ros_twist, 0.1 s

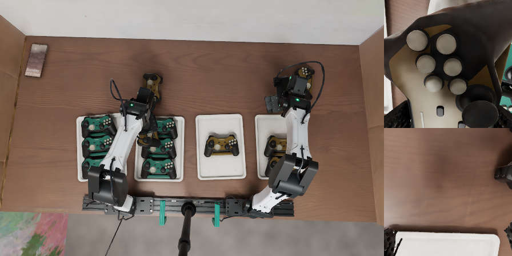R 450 -373 114, 35 -14 -93, 20 -95 22, 91. L 306 190 121, -8 5 -100, 30 -95 -7, 63. Camera 142 8 1147, 17 -1 -99, 2 -100 1

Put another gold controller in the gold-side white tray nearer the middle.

right_twist: {linear: {x: 0.070, y: -0.123, z: -0.002}, angular: {x: 0.09, y: -0.16, z: -0.30}}
right_gripper: {position: 0.091}
left_twist: {linear: {x: -0.024, y: -0.135, z: 0.000}, angular: {x: -0.02, y: 0.06, z: -0.64}}
left_gripper: {position: 0.022}
